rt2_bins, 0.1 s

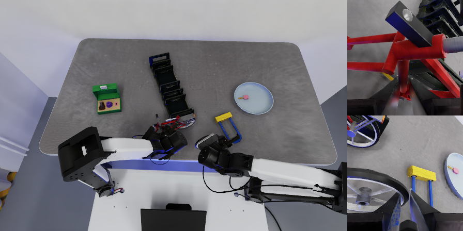R 198 -143 122, 81 1 -59, 37 -78 50, 8. L 258 60 63, 80 1 -61, 50 -57 65, 11. Camera -87 15 852, 46 2 -89, 3 -100 -1

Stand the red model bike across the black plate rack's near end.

0 128 128 128 128 128 128 255 128 127 128 128 128 128 188
